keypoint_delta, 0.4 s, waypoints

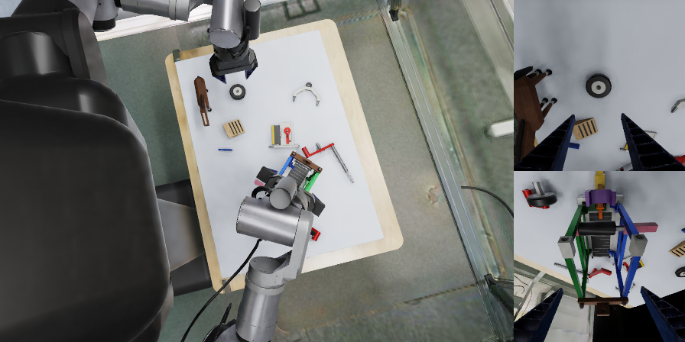R 93 810 101, 18 94 28, -84 0 54, 103. L -62 890 426, -1 100 0, 97 1 23, 61. Camera 995, 0 99 17, 100 0 0

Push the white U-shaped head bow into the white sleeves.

R501527503503501497496500502 L500500500504500501496500499
